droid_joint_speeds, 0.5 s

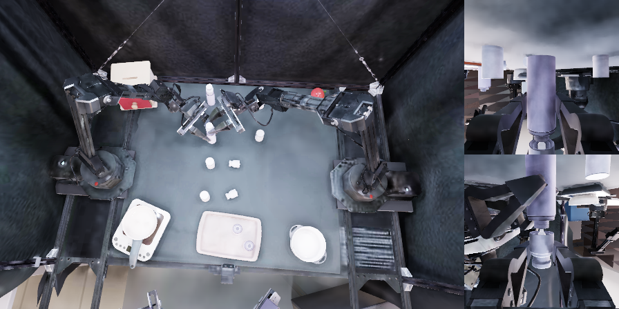R joints -36 34 2 -87 -63 57, 152 88 145, -50 83 -25, -86 -51 1, 23. L joints 51 24 31 100 -71 -37, 152 84 76, -54 -76 -37, 81 -59 1, 31. Camera -235 -12 1015, 32 1 -95, 5 -100 0

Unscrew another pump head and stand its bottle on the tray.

[0.00, -0.03, -0.01, -0.02, 0.00, 0.04, 1.00, -0.01, 0.00, 0.00, 0.01, 0.00, 0.00, 1.00]
